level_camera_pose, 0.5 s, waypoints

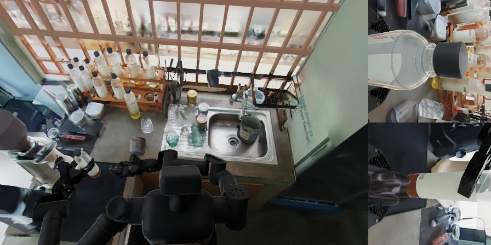R -387 1214 463, -92 38 2, 2 0 100, 44. L -539 1117 485, 15 43 89, 99 0 -17, 66. Camera 1292, 0 84 55, 100 0 0
R403803366408538502502500600044 L365779371515543589599500483066

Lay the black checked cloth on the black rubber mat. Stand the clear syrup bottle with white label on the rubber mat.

R402809364407538501501500600020 L364780371514542589599500484050
